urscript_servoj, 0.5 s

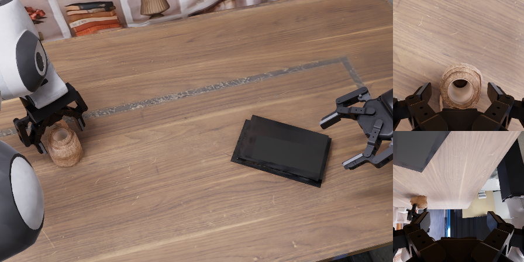R joints -31 14 0 -128 48 97 -13, 437 -302 182, -2 86 -50, -100 -2 1, 85. L joints 5 47 -11 -82 2 118 105, 675 188 62, -19 -9 -98, -43 90 0, 85. Camera 48 68 888, 56 -16 -81, -27 -96 0
servoj([-0.5409, 0.2485, 0.0076, -2.2306, 0.8302, 1.6885, -0.2210]) # right
rq_move(1) # right
servoj([0.0873, 0.8154, -0.1880, -1.4380, 0.0369, 2.0617, 1.8355]) # left
rq_move(1) # left

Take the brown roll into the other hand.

rq_move(0) # right
servoj([0.0824, 0.8128, -0.1810, -1.4429, 0.0369, 2.0620, 1.8355]) # left
rq_move(121) # left
